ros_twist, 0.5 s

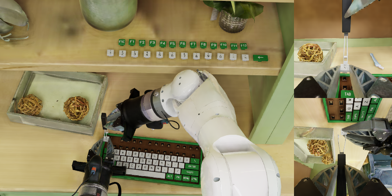R 573 76 169, 10 72 -68, -99 13 0, 15. L 558 83 71, 98 -12 -17, -12 -99 1, 15. Camera 9 -17 1196, 53 -1 -85, 0 -100 2

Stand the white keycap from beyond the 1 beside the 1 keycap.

right_twist: {linear: {x: -0.003, y: -0.010, z: -0.003}, angular: {x: -0.03, y: 0.00, z: 0.00}}
right_gripper: {position: 0.000}
left_twist: {linear: {x: -0.077, y: 0.018, z: 0.074}, angular: {x: 0.00, y: -0.05, z: 0.02}}
left_gripper: {position: 0.000}
